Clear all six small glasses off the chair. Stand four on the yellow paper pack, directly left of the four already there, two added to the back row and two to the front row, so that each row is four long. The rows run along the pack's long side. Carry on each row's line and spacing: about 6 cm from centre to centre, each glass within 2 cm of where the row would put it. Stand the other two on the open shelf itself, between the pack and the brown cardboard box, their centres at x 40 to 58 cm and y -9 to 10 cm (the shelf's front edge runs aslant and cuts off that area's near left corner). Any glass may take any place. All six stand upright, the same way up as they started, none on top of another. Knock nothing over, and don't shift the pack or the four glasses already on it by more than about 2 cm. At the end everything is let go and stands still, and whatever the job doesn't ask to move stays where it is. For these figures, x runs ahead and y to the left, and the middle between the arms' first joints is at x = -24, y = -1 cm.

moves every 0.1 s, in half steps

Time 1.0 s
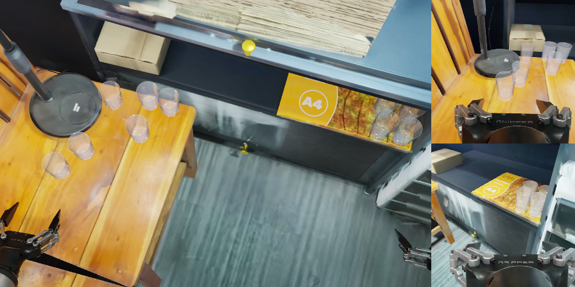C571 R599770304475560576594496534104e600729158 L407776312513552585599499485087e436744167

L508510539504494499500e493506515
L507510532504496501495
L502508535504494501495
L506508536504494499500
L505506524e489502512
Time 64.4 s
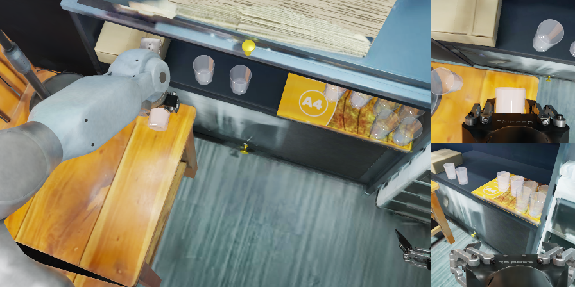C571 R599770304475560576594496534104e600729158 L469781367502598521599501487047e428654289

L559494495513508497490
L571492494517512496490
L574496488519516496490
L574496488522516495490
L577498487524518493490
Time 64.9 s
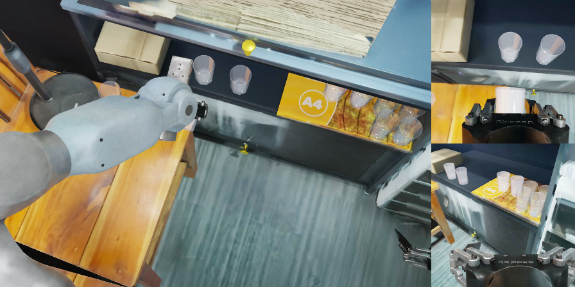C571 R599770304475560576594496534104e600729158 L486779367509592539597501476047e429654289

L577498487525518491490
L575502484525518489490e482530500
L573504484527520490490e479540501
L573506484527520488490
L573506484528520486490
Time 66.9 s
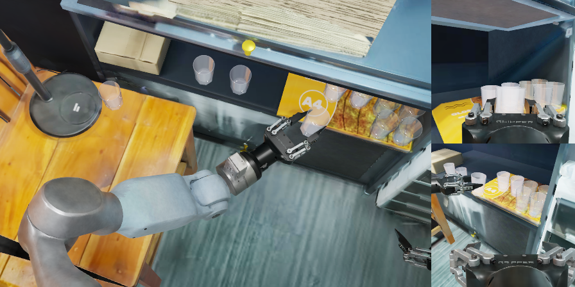C571 R599770304475560576594496534104e600729158 L557776360582502558558499418047e435713289

L570500500512512482490e547590476
L564504508509508486490e545592465
L558506513506504485490
L537504510504502493490
L529508515e527542480
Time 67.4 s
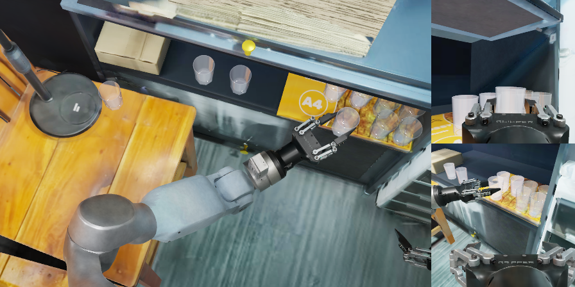C571 R599770304475560576594496534104e600729158 L572776360585490551551500414047e447729285

L530510519e529548474
L535506516
L524504510
L514510509e523530479
L512516511e523538472
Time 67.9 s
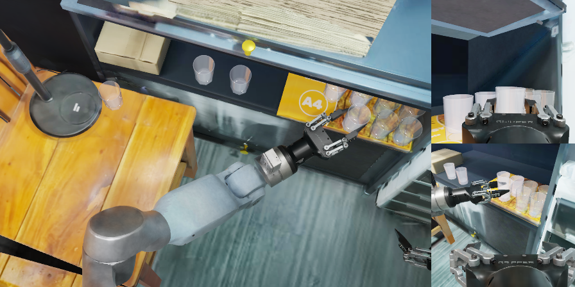C571 R599770304475560576594496534104e600729158 L579778363585490551551500414047e453736281

L508516512
L506512510
L507510506
L507510504e519526480
L507510504e520528476
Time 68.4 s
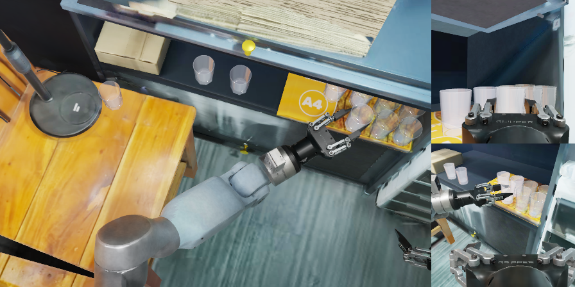C571 R599770304475560576594496534104e600729158 L581781364585490551551500414047e457741277

L502510509
L503506507
L503502503
Le506510491
Le504510491
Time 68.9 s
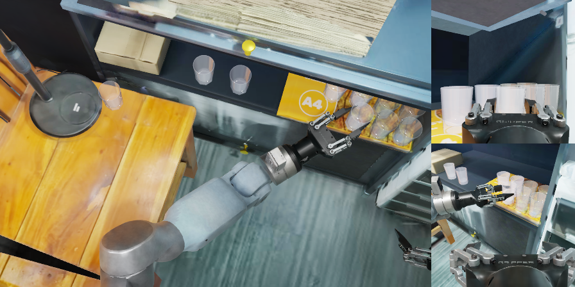C571 R599770304475560576594496534104e600729158 L581782365585490552552500415047e459744275

hold
hold
hold
hold
hold
L500502500500500500520
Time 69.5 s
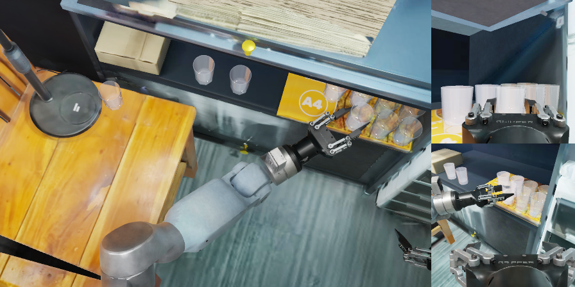C571 R599770304475560576594496534104e600729158 L581782365585490552552499415048e459744275

L500502500500500500520
L497502497500500500516
L495500497500500500505
L480490489e474514478
L469480483e455516471
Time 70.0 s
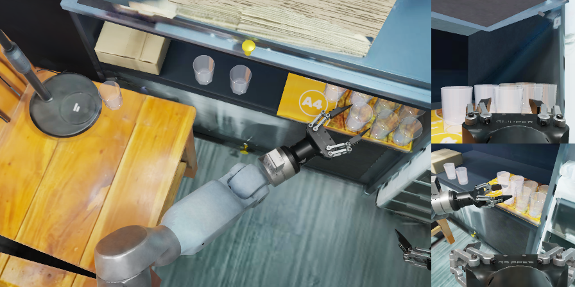C571 R599770304475560576594496534104e600729158 L579782364585491552552500414065e456745273

L453470479
L451462472
L442468476
L437474481500496502500e433502462
L431484495497492503500e440506458
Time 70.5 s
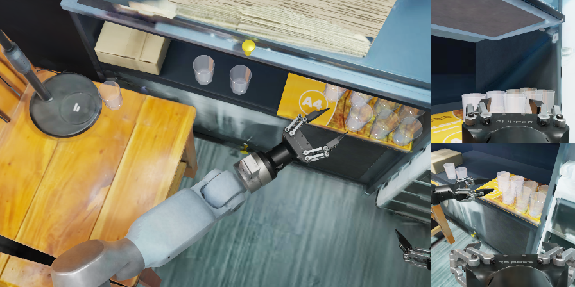C571 R599770304475560576594496534104e600729158 L564776359584492554554500416065e439745266

L430486500496492501500
L431492505497492503500
L429496506497490505500
L429496504497490505500e453496463
L429496504495490505500e456496461
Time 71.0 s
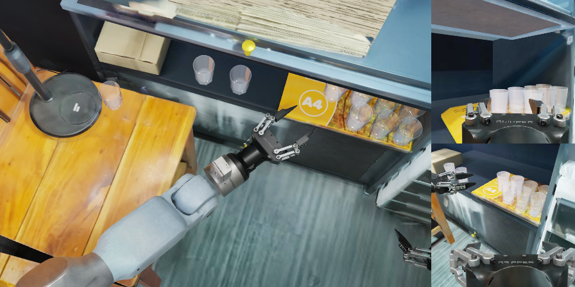C571 R599770304475560576594496534104e600729158 L548775361580497560560500420065e427743259

L429496506495488505500
L429494506495488505500
L431494505494488507500
L429496506494488507500
L431494505495488505500e466490461
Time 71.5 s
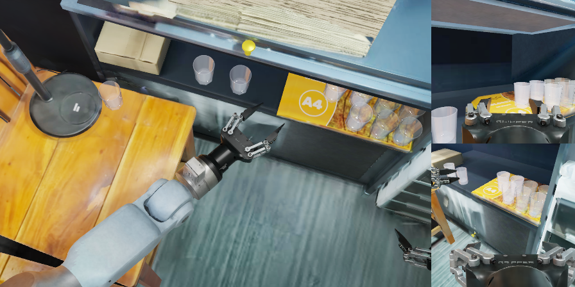C571 R599770304475560576594496534104e600729158 L530775363573505568568500427065e416739251

L429496506492486506500e468492460
L429496504492486506505
L429494506493486505505
L429498506492486506500
L429498504492486506500
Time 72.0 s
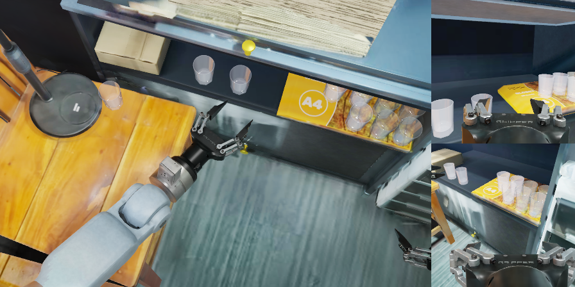C571 R599770304475560576594496534104e600729158 L510775365562515577578499437070e407735243

L431496505492486506500
L431498505492486506500e479488466
L429496506493486505500e481490467
L427496506493486505500
L427498506490486506500
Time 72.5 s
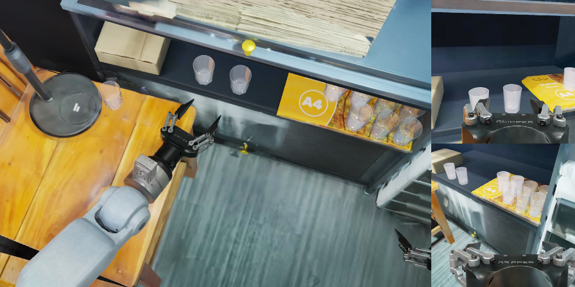C571 R599770304475560576594496534104e600729158 L494775366552523582585500447070e401730236

L429498506491486504500
L431496507493486505500
L429498506493486505500
L429498506493488505505e487488475
L427498506491488504505e489490475
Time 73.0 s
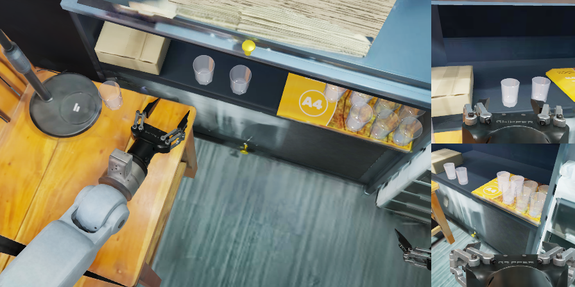C571 R599770304475560576594496534104e600729158 L474775368540533586591499458072e396725231

L427498506491488504500
L427498506493488505500
L426500508493488503500
L426502508493488503500
L424506507493488503500
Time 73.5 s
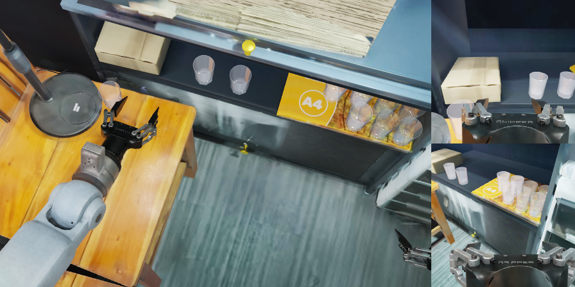C571 R599770304475560576594496534104e600729158 L456775369530540587595499468074e393720228

L426506508493490503500
L454504506498494502500e498500489
L460504505498496502500e500504490
L461510501496496501500
L454508506498494502500
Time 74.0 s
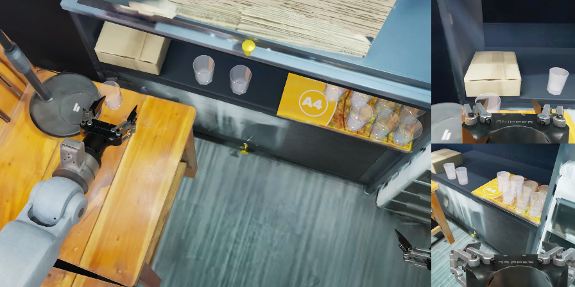C571 R599770304475560576594496534104e600729158 L444777371525543587596500472074e392719226

L469506503
L475508501
L477508501498498500500
L475508502
L481504502
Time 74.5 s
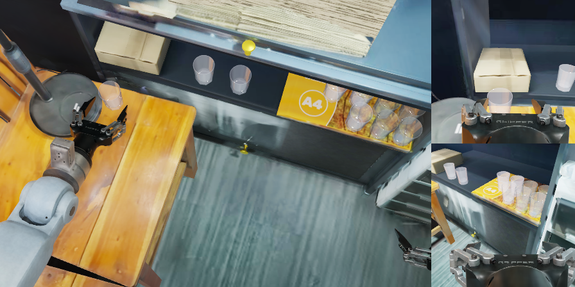C571 R599770304475560576594496534104e600729158 L439779371524544587596499474074e392718225

L481502502
L483502502
L485502503500498500500
L485502503
L487502501
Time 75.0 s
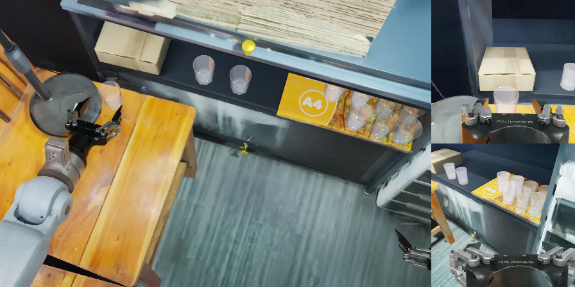C571 R599770304475560576594496534104e600729158 L436780371523544587597499474074e391718225

L492500500
L496500501
hold
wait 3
L502512509
L504524517
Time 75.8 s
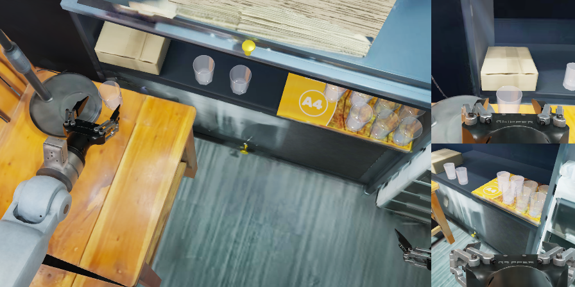C571 R599770304475560576594496534104e600729158 L435781373523544587597499475074e392719226

L508536527
L507540530
L505534530
L504526528
L504518526500500502485
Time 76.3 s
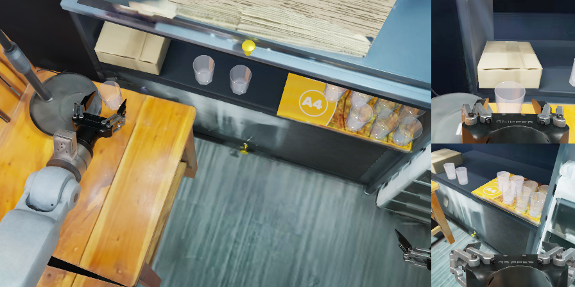C571 R599770304475560576594496534104e600729158 L437788380523544587597499475073e397725232

L505512522498500502485
L504506511498500500460
L501502504500500500467
L500504500500500500478
L502504498500500500483
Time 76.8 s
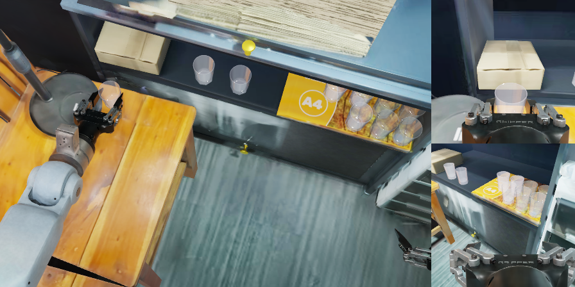C571 R599770304475560576594496534104e600729158 L437789382523544587597499475048e398726234

L502502498500500500483
L502502498500500500483
L502486498
L502468498
L500438500
L499414506e487484487
L501436506e494494490
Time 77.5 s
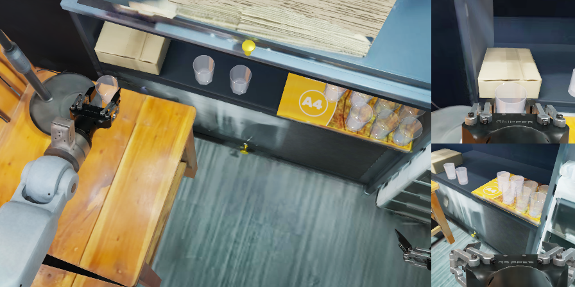C571 R599770304475560576594496534104e600729158 L438779381523545586597499475048e396724232

L503470505
hold
hold
L498496502
L498496502
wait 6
L517496498
L536494494
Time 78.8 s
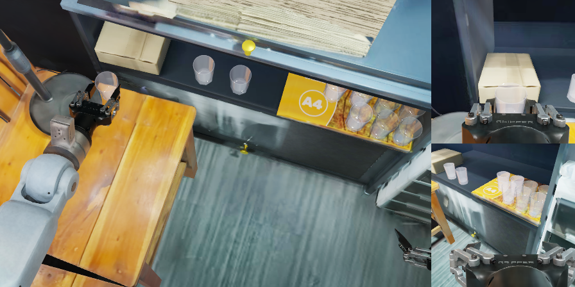C571 R599770304475560576594496534104e600729158 L438777382522544587597500475048e396724232

L561490491500504500490
L574492488498508500490
L579490487500510500490
L576488489500512498490
L579490487500514498490
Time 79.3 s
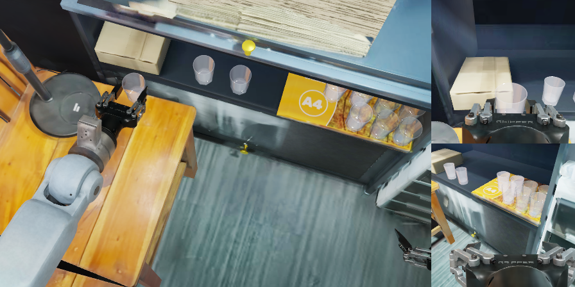C571 R599770304475560576594496534104e600729158 L455774379528544585595500469048e398726234

L576490489500514500490e517522508
L579490487498514500490e519524508
L576490489498514498490
L574492488500516498490
L576494489500518498490
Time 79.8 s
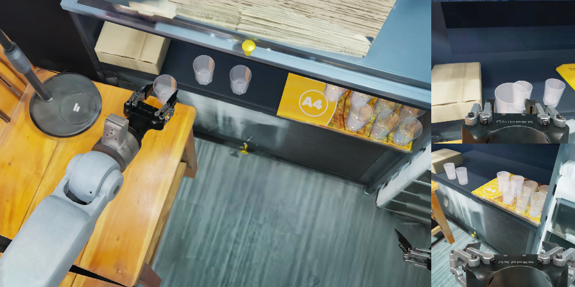C571 R599770304475560576594496534104e600729158 L473771377539544581590500457048e401730237

L579498487500518500490
L576498489500518500490
L579500487498518500490
L576502489500518500490
L574502488500518500490
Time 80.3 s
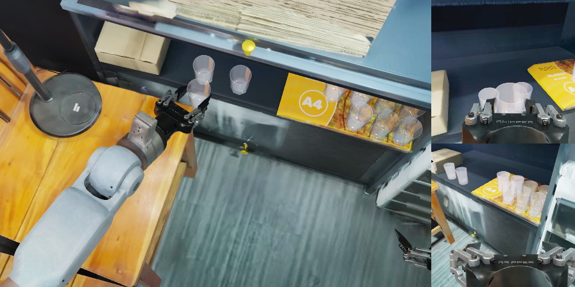C571 R599770304475560576594496534104e600729158 L492770374551544574582500443048e405732243

L573504488498518500490
L574502488498518500490
L574504488500518500490
L574506488500518500490
L573508488498518500490
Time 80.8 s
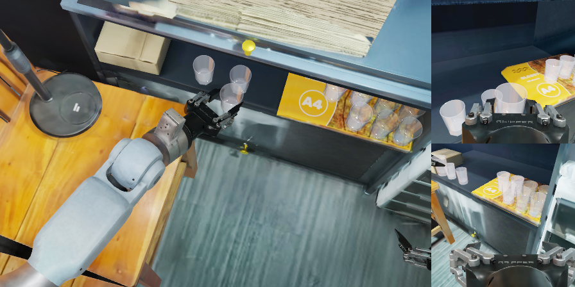C571 R599770304475560576594496534104e600729158 L510771371562545565572500431048e410733250

L574508488498518500490
L572508490500518500490
L573510488500518500490
L572510490500516500490
L574512488498516500490
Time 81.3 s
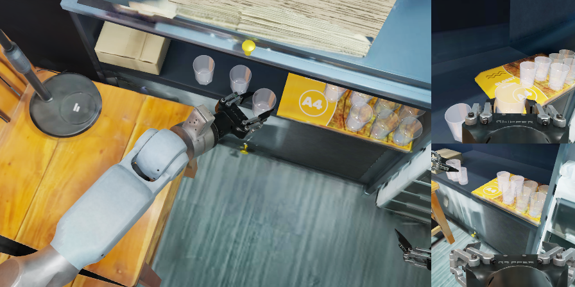C571 R599770304475560576594496534104e600729158 L528772368571545555561500421048e417735258

L574512488498516500490
L570512489500514500490
L570514489500512500490
L573516488498512500490
L574516488498512500490
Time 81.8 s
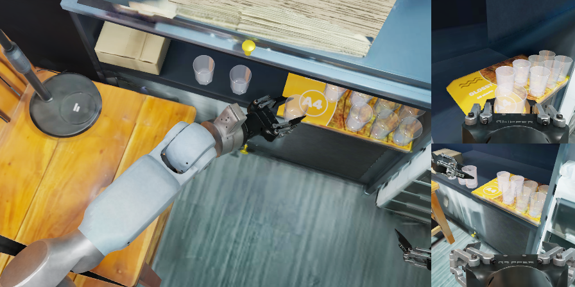C571 R599770304475560576594496534104e600729158 L544774366576545547552500415048e425737265

L571516494500510500490
L570518498500508500490
L544514498e534512512
L536514504e533512510
L534516512
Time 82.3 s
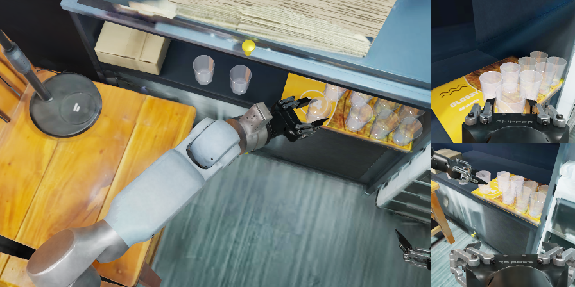C571 R599770304475560576594496534104e600729158 L559778366579545543548500412048e435739271

L541514509
L527510506
L518514504
L515518506
L516518504
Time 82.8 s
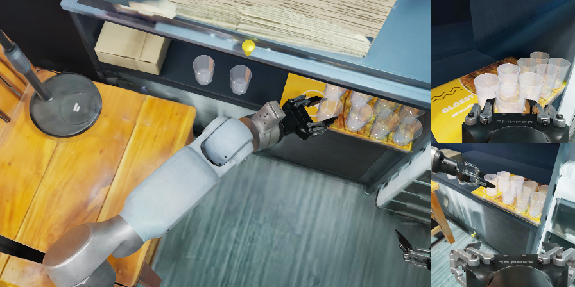C571 R599770304475560576594496534104e600729158 L564780368579545543548500412048e441740273

L512516503
L510512502
L510512500
L512510501
L512512501e506492510
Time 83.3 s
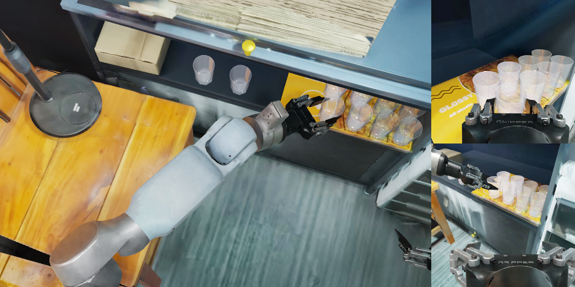C571 R599770304475560576594496534104e600729158 L566783369579545543548500412048e443740274

L509508498e502490511
L505506497
L503504497
L502504498
L502504498
L501504496
L501504496
L503504497
L500504498
L500504498
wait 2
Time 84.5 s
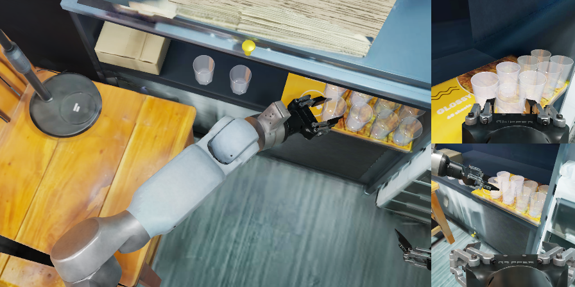C571 R599770304475560576594496534104e600729158 L567783369579544543548500412048e443739275

L500504500500500500518
L500504500500500500519
L497502497500500500516
L497494497500500500505
L483488492
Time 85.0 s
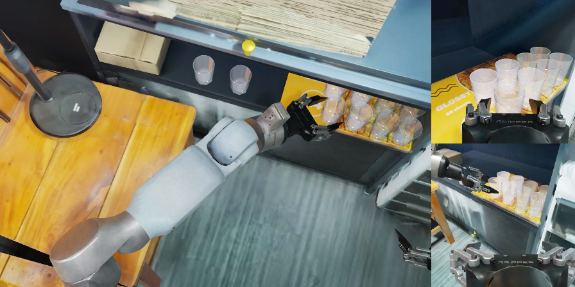C571 R599770304475560576594496534104e600729158 L566784368579545542547499412065e442739274

L472482487
L459472482
L453466479
L472474487
L478466489502500498505
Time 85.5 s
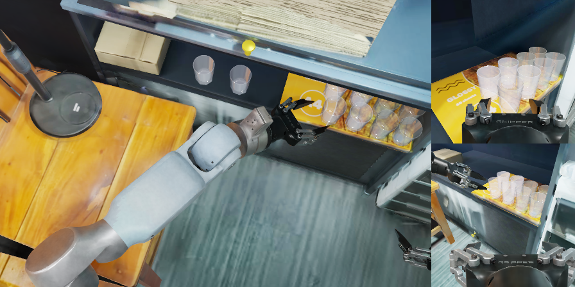C571 R599770304475560576594496534104e600729158 L557780364578546542548499412066e433738271

L475452484500500498505
L471438491502500498511
L483432494502500498508
L494452499502500498506
L499476504
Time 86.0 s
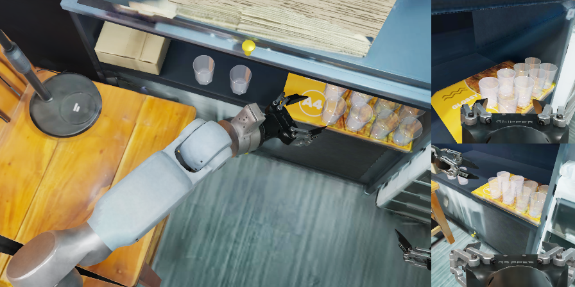C571 R599770304475560576594496534104e600729158 L553769361579545542547499412077e427735269

L499494504
L499494504
L499494504
L499494504
L500496502
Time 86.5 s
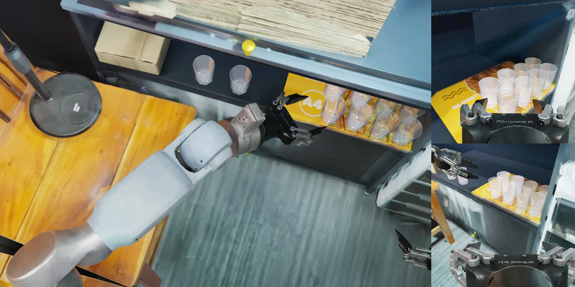C571 R599770304475560576594496534104e600729158 L553769361579545542547499412077e427735269

L500496502
hold
hold
hold
hold
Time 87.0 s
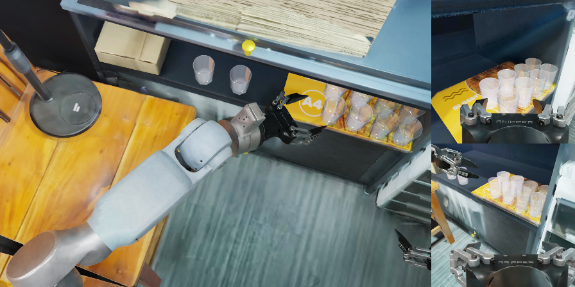C571 R599770304475560576594496534104e600729158 L553769362579545542548499412077e427735269

hold
hold
hold
hold
hold
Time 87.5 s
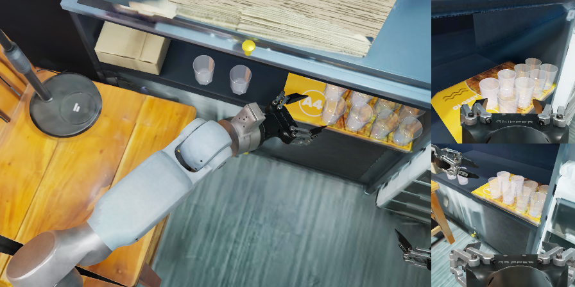C571 R599770304475560576594496534104e600729158 L553769362579545542548500412077e427735269

done
